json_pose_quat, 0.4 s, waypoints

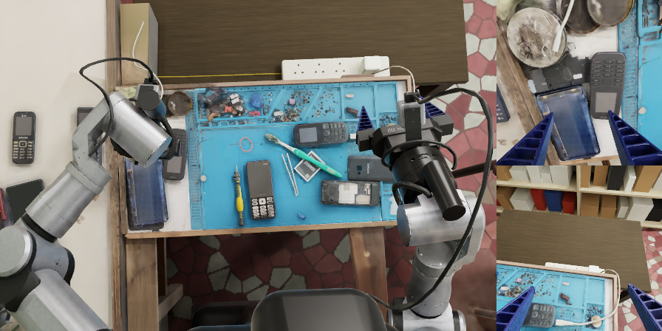R 438 -227 201, 80 11 -59, 15 -99 2, 103. L 387 231 69, 3 -1 -100, -12 -99 1, 61. Camera 225 52 1417, 9 -1 -100, -4 -100 0
{"right": {"position": [0.438, -0.227, 0.201], "rotation": [0.023, -0.889, -0.071, -0.451], "gripper": 0.103}, "left": {"position": [0.387, 0.231, 0.069], "rotation": [0.003, 0.998, -0.062, 0.014], "gripper": 0.061}}

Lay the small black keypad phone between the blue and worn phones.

{"left": {"position": [0.385, 0.207, 0.059], "rotation": [0.002, 0.998, -0.063, 0.012], "gripper": 0.062}}
